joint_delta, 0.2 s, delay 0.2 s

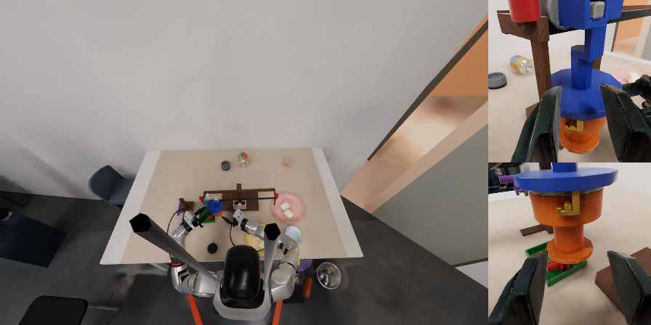R joints -64 -32 70 4 63 -3 -2, 336 110 121, 48 87 -13, 88 -48 2, 47. L joints -10 41 26 -9 -45 22 -51, 323 200 189, 73 -68 7, -69 -73 5, 30. Camera -71 -6 1077, 63 2 -78, 3 -100 0

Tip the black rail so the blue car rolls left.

R486530505511493509484501 L500500500500500500500501
